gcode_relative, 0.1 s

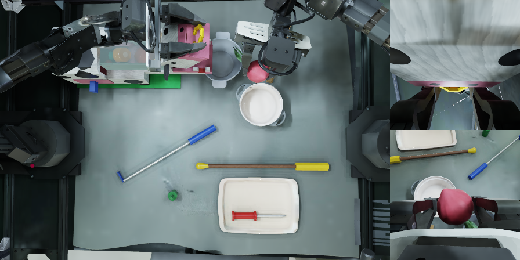R 161 -104 181, -62 20 -76, 21 97 9, 46. L 224 22 270, -1 -100 -9, 100 -1 -1, 39. Camera 9 3 859, 3 5 -100, 0 -100 -5

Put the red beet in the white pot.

T1 G91 G1 X-3.8 Y-1.0 Z-0.5 A-1.5 B-3.3 C0.2 S38.4
T2 G91 G1 X0.0 Y0.0 Z0.0 A0.0 B0.0 C0.0 S33.1
